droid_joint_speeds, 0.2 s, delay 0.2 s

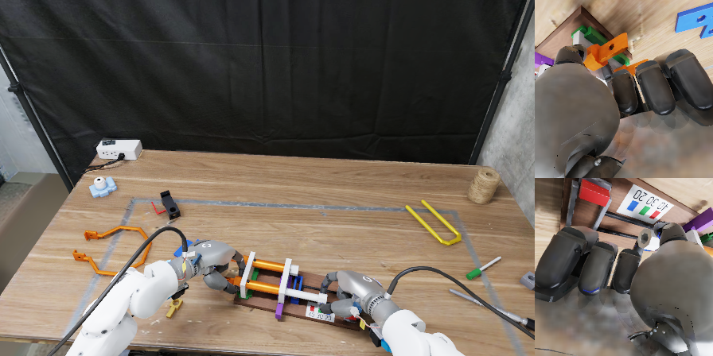R joints -76 -52 -27 -138 -28 -38 5, 393 -73 55, 8 36 -93, -97 22 0, 21, tips -70 -148 229, -68 -178 230, -31 -138 134, -12 -143 127, 7 -146 125. L joints 74 34 2 -119 45 -13 -28, 430 130 60, -1 -31 -95, 99 -14 4, 25, tips -51 154 219, -52 189 220, -18 147 127, 0 152 117, 17 159 112. Camera -65 50 836, 75 2 -66, 4 -100 1

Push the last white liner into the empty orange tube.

[-0.01, -0.01, 0.02, 0.00, 0.02, 0.01, -0.01, 1.00, 0.000, 0.000, 0.000, 0.000, 0.000, 0.000, 0.000, 0.000, 0.000, 0.000, 0.000, 0.000, 0.000, 0.000, 0.000, -0.01, 0.01, -0.01, 0.00, 0.00, 0.00, -0.02, 1.00, 0.000, 0.000, 0.000, 0.000, 0.000, 0.000, 0.000, 0.000, 0.000, 0.000, 0.000, 0.000, 0.000, 0.000, 0.000]
